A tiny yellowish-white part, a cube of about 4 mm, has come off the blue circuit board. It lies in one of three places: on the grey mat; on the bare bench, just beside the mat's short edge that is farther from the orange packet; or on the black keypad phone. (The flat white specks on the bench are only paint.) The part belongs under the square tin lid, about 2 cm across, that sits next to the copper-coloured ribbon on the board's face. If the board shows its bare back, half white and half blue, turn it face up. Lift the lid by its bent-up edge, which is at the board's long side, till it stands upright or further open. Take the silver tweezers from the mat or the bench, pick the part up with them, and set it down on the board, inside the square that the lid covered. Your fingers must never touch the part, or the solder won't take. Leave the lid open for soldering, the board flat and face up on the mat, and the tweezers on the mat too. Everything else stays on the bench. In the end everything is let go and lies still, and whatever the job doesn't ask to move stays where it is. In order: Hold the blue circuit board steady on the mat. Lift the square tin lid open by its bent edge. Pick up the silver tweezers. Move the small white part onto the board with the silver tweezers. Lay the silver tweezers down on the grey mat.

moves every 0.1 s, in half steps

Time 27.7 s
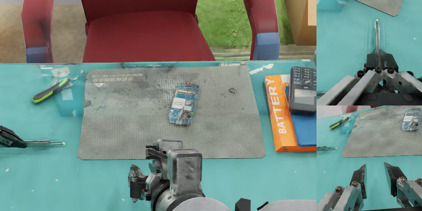C547 R493701406472555578596515523030e600634327 L440711423567573514534487407005e413631330

L498502502e506510501
Le506510501
L500502500500500500509
hold
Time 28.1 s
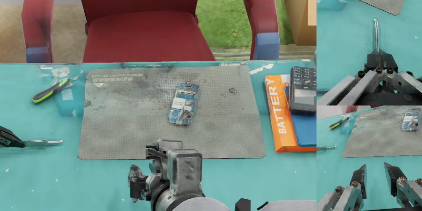C547 R493701406472555578596515523030e600634327 L439711424567573514534487407004e413632330

L502502498
L502502498500502500496
Le506508503
hold
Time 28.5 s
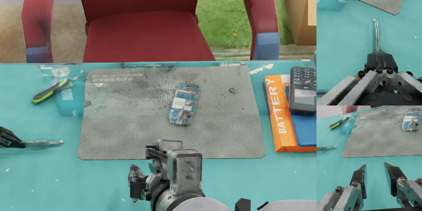C547 R493701406472555578596515523030e600634327 L439711423567573514533487407004e413632330

L502500500500500500509
L500486500
L498470500
L507450505502496498500
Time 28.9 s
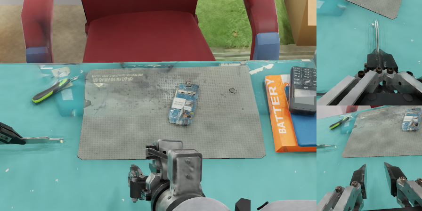C547 R493701406472555578596515523030e600634327 L440707424567573515534488407004e412628330

L519440507502496498500
L549460507505496497500
L566488516507494495500
L566504506503496494500
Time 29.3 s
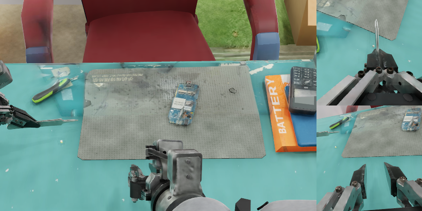C547 R493701406472555578596515523030e600634327 L448701427568570521538491408004e409617328

L565504510503494496500
L570500517505494495500
L567500512505496495500
L565504512505494497500
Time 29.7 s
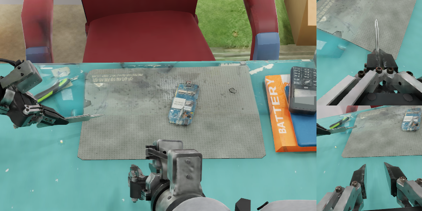C547 R493701406472555578596515523030e600634327 L460702431568568527543494410004e410614328

L570500517507494495500
L567500512505496495500
L565502512505496495500
L568502518507494495500
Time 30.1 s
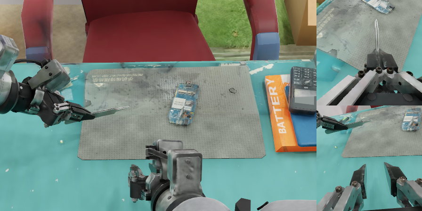C547 R493701406472555578596515523030e600634327 L473702435569564534547497412004e412613329

L567500514507494495500
L567502512505494497500
L561502513505494497500
L559500513505496495500e513512508
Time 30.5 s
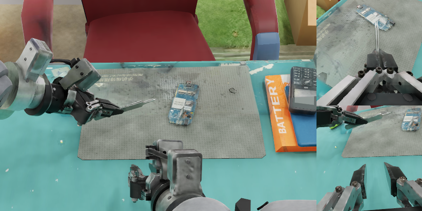C547 R493701406472555578596515523030e600634327 L486702438568561540551500414004e416613330

L537504508e505514505
L524516504
L518522505
L514522504502498500500
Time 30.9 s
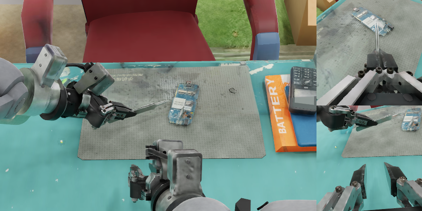C547 R493701406472555578596515523030e600634327 L490705439569560541551500414004e417616332

L509518505
L510514501
L510514503
L507512505
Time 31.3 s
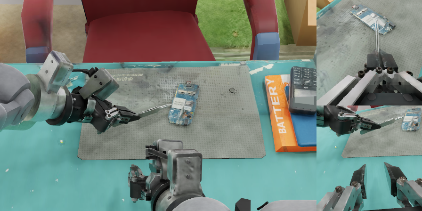C547 R493701406472555578596515523030e600634327 L492707439569560542552500414004e419618332

L507512505
L508510503e496518499
L504504503e494514499
hold
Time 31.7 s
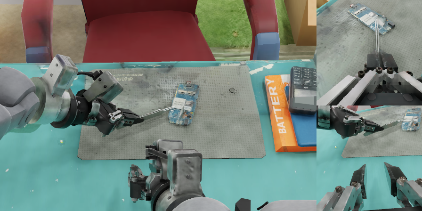C547 R493701406472555578596515523030e600634327 L494709440569560541551500414004e419621333

L497500504
hold
hold
hold
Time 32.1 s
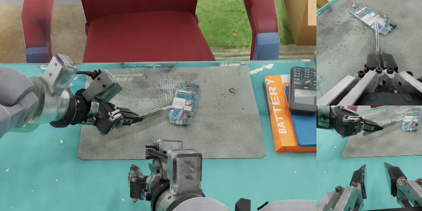C547 R493701406472555578596515523030e600634327 L493709440569559542552500414004e419621332

hold
L474502486503502492490
L454504473506504489496
L442512469505502491497
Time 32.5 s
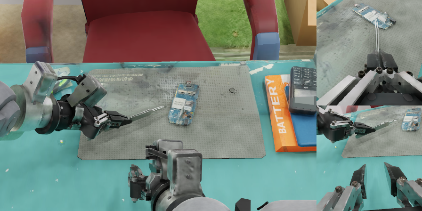C547 R493701406472555578596515523030e600634327 L487709438572554543551500414004e413622330

L462512472503504492497
L473514478503504494497
L474512486503502496497
L479510489501502496497
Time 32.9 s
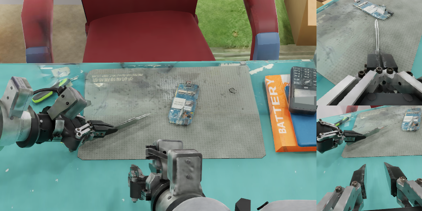C547 R493701406472555578596515523030e600634327 L481711434575550543549500413004e407624328

L485510490
L487510494
L489508494
L491508495
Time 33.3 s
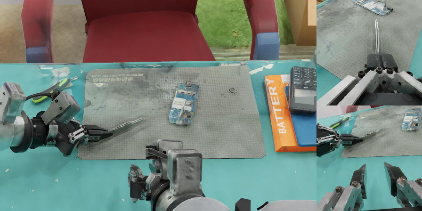C547 R493701406472555578596515523030e600634327 L479712433576550543549500413004e406625327

L495512495
L497516495
L498514498
L498506498502502500514
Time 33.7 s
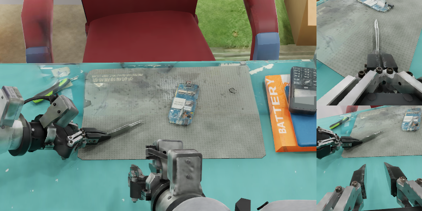C547 R493701406472555578596515523030e600634327 L478714433576549543549500413004e406626327

L500504498502502500506
L500504498
hold
L500504498
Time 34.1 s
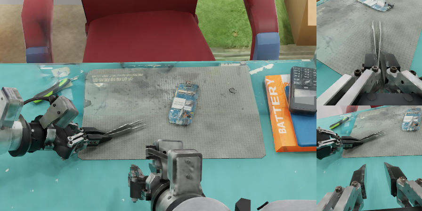C547 R493701406472555578596515523030e600634327 L478714433576549543549500413009e406626327

L500502498
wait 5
L496488497
L495472495
L479448495495500503500
L467432493491500507500
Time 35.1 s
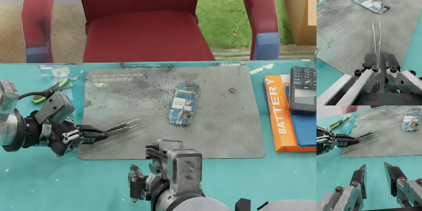C547 R493701406472555578596515523030e600634327 L476709430575552540548499412009e404622326

L446444494491500509500
L435472490488500510500
L437492491488500510500
L436490494491500509500
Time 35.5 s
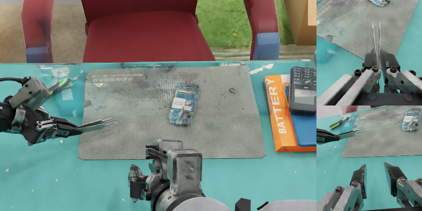C547 R493701406472555578596515523030e600634327 L464704427572561534547494412009e401615323

L430490492490500511500
L434492494491500509500
L438490497491500509500
L438492497491500509500
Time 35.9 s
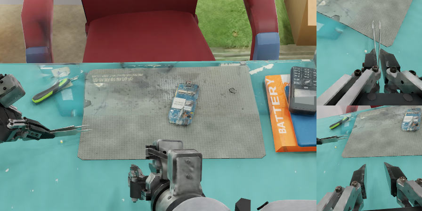C547 R493701406472555578596515523030e600634327 L452704424568568527546490412009e401613323

L444492498493498509500
L460492500495498505500
L472500498497500504500
L474508500
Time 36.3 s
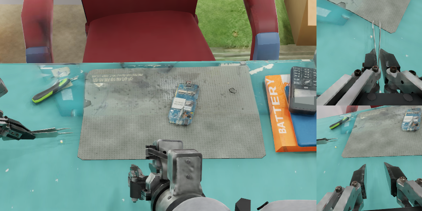C547 R493701406472555578596515523030e600634327 L444704423565572524546488412009e401613323

L480510499498500502500
L482506499
L483504504
L486504500498498502500
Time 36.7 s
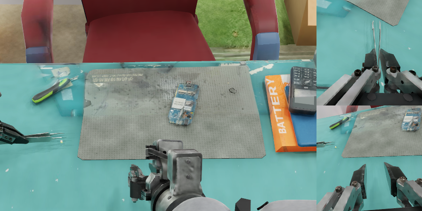C547 R493701406472555578596515523030e600634327 L441706422564573523546488412009e401615323

L486506500
L488504502
L490504500
L494500501
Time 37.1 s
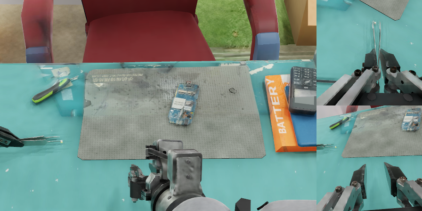C547 R493701406472555578596515523030e600634327 L439708422563574522546487412009e401616323

L497496504
L497496504
L499496504
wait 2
L504502503
L506508503
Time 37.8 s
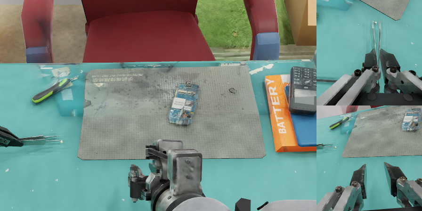C547 R493701406472555578596515523030e600634327 L438707422563574523547487412009e401616323

L506508503
L506506503
L505506505
L504508503
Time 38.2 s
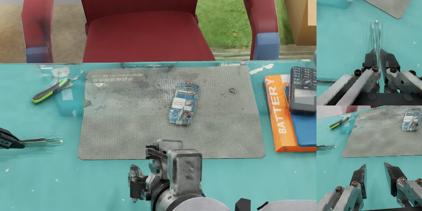C547 R493701406472555578596515523030e600634327 L439709422563574523547487413009e401617324

L502508500
L502504502
hold
L504500503
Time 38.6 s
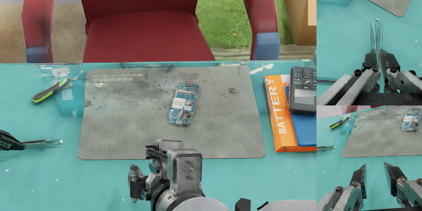C547 R493701406472555578596515523030e600634327 L438710422563574523547487413009e401618324

L504498501
L504498501
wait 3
L502500500500500500495
L502502500500502500495
hold
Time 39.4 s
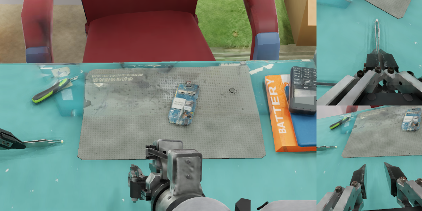C547 R493701406472555578596515523030e600634327 L439710423564574523546487412005e402618324

hold
hold
L500502500
L500504500500500500509
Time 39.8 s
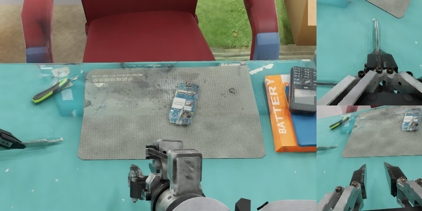C547 R493701406472555578596515523030e600634327 L439710423564574523546487412004e402618324

hold
hold
hold
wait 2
L500492500
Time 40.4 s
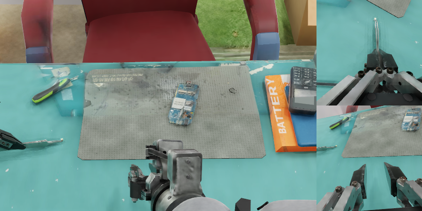C547 R493701406472555578596515523030e600634327 L439711423564574523546487412004e402619324

L500484500
L500470500
L496464499
L496476499
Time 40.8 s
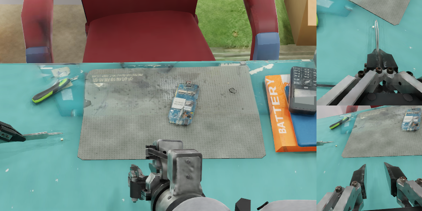C547 R493701406472555578596515523030e600634327 L440705423564573523546488412004e401615323

L496494497
L497504495
L494504497
L496502497
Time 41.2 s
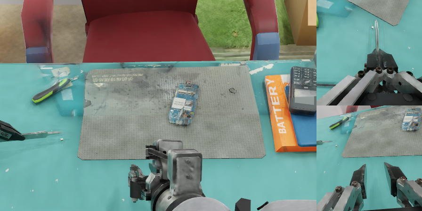C547 R493701406472555578596515523030e600634327 L440705423564574523546487412004e401615323

hold
hold
hold
hold
L494510501509500491490
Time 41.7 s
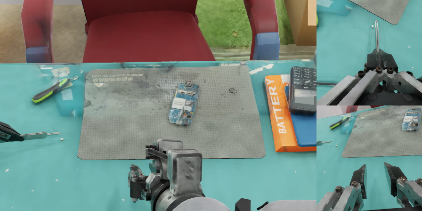C547 R493701406472555578596515523030e600634327 L440705423565573524546488412004e400616323

L486520500521502481496
L481532493524502477497
L487530492521502479497
L496516497514500486497
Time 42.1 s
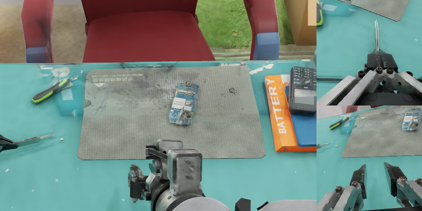C547 R493701406472555578596515523030e600634327 L436710422574559533543496410004e394624319

L498514500510500489497
L500508502512502490497
L496516497510502489497
L494512499509500491497
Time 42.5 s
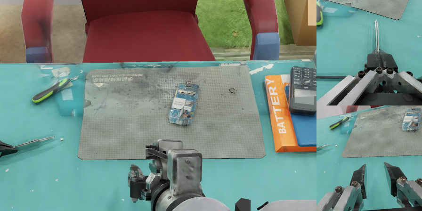C547 R493701406472555578596515523030e600634327 L436712422578551536542500409004e393629318

L498514502505500495497
L500512502
L502510502
L504502503500500500514
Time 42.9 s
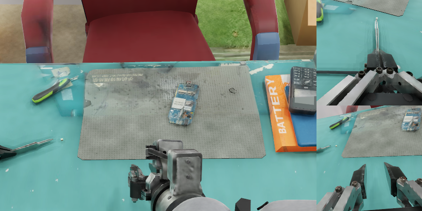C547 R493701406472555578596515523030e600634327 L435714422579549537543500409004e394632318

L504502501500500500506
hold
hold
hold
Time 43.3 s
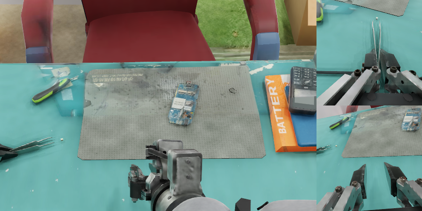C547 R493701406472555578596515523030e600634327 L435714422579550537543500410009e394631319

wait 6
L506494501488498510500
L512486504477498519500
L516478504474500524500
L514476504474498524500
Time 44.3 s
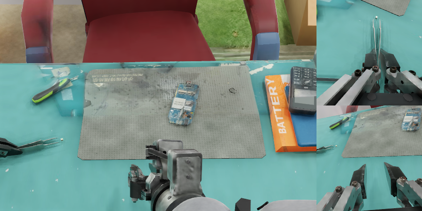C547 R493701406472555578596515523030e600634327 L437713422572563530544492411008e397625321

L511476506479498519500
L511480508486500514500
L503496507493500507500
L499502506
